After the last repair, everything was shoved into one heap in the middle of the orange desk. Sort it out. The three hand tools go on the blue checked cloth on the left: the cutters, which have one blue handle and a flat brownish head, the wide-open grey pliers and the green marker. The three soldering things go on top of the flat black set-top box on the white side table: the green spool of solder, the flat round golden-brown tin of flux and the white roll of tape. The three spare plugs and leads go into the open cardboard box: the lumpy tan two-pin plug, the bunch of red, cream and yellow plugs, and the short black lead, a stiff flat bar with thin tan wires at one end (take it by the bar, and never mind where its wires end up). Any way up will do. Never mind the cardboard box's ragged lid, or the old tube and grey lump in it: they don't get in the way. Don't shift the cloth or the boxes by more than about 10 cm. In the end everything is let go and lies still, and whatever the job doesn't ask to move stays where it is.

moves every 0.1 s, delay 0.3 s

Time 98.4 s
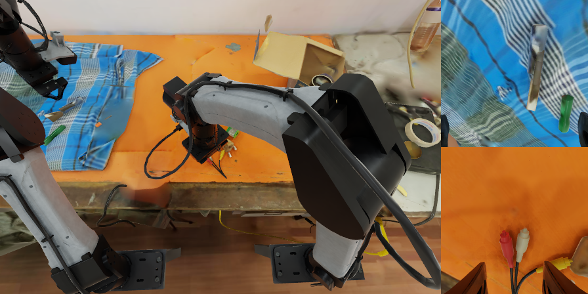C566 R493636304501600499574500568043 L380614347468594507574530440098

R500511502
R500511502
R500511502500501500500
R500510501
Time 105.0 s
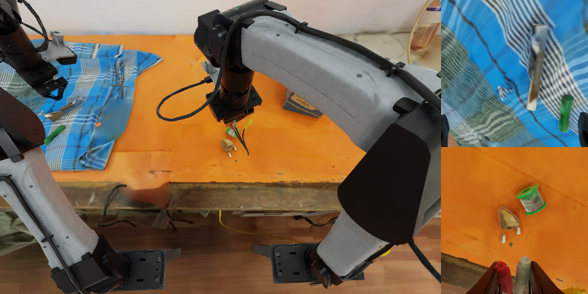C566 R511609319500600505592498539023 L380614347468594507574530440098

R540469522507514500490
R539470523507514500490
R539473523507514500490
R540478523506515500490
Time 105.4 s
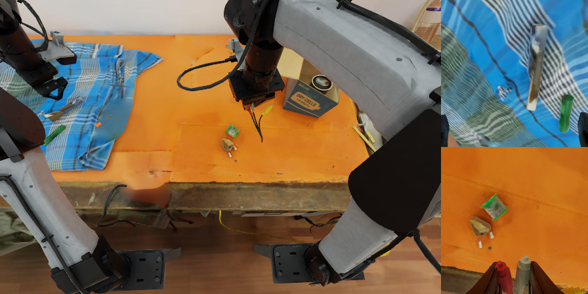C566 R522603326501600509597497524023 L380614347468594507574530440098

R541483524505515499490
R541488525504515499490
R540492526504515499490
R540496526503515499490
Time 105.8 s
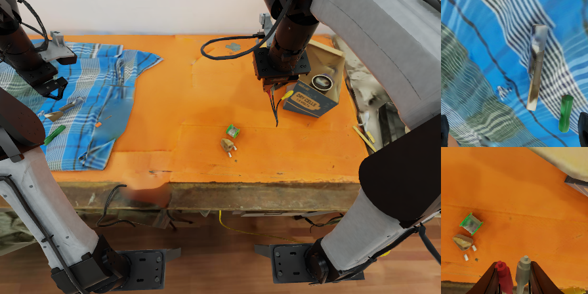C566 R532596333501599515599498511023 L380614347468594507574530440098

R540496526504515499490
R541496527504515499490
R541496527505515499490
R541497527505515499490
